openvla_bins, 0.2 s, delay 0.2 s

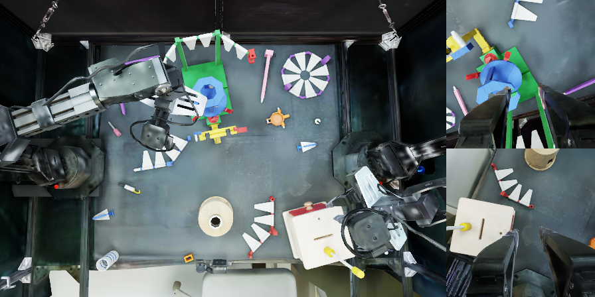R 241 135 553, -49 31 81, -45 -89 7, 24. L -111 -106 639, -5 9 99, -96 -27 -2, 32. Camera 857, 2 -9 -100

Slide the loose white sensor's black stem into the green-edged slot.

128 128 128 128 128 128 100 119 145 129 129 122 106 115
